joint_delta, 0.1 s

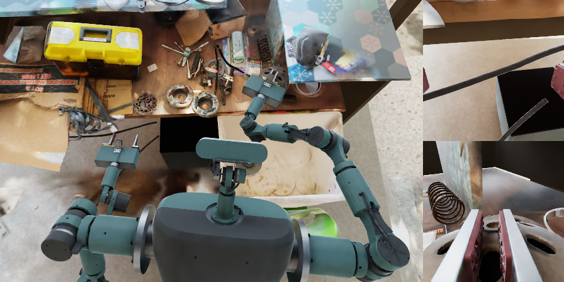R joints 28 105 125 47 27 -77 -43, 682 -172 83, 91 -38 -18, -38 -92 1, 10. L joints -93 -93 107 -137 32 27 -20, 390 416 -30, 94 0 -34, 0 -100 1, 86. Camera -9 30 1100, 35 2 -94, 9 -100 1

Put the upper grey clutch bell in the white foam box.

R507497510515506507499499
